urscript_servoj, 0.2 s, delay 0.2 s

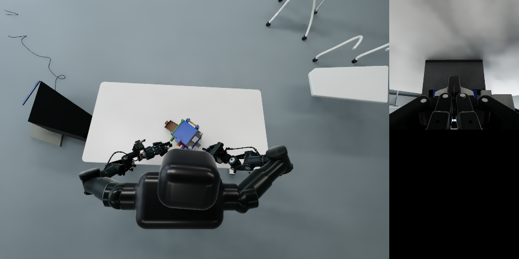R joints 56 -41 -26 108 -113 -8 -23, 278 -113 68, 42 57 -71, -80 60 0, 3. L joints -15 31 -21 -72 98 16 -38, 301 107 91, 47 -84 -28, -61 -53 59, 29. Camera 10 -45 1283, 31 0 -95, 2 -100 1
servoj([0.9835, -0.7161, -0.4509, 1.8838, -1.9723, -0.1342, -0.3980]) # right
rq_move(246) # right
servoj([-0.2606, 0.5413, -0.3638, -1.2504, 1.7022, 0.2847, -0.6616]) # left
rq_move(173) # left

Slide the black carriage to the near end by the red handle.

servoj([-0.2437, 0.5321, -0.3831, -1.2463, 1.5897, 0.1956, -0.6556]) # left
rq_move(174) # left
